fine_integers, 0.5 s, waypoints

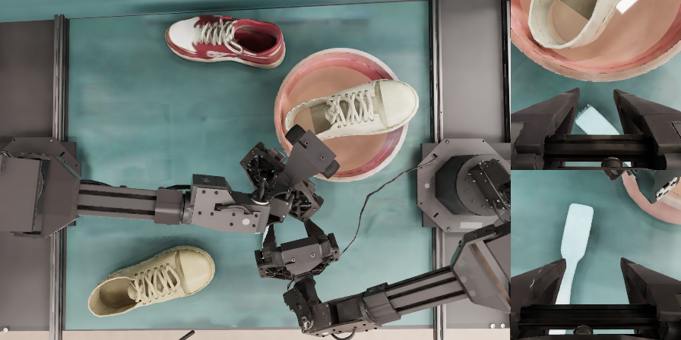R -75 -78 90, 73 17 -66, 22 -97 0, 56. L 33 -80 131, 36 -32 -88, -68 -73 0, 33. Camera 4 -9 854, 3 0 -100, 0 -100 0
-7516,-7807,9022,-27620,-3123,-12542,5587,3321,-8044,13082,26827,-10521,6899,3345

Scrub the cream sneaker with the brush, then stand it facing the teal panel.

-2351,-4527,7995,-28491,-217,-13007,5608,8899,-10311,13519,20450,-16689,6790,3258
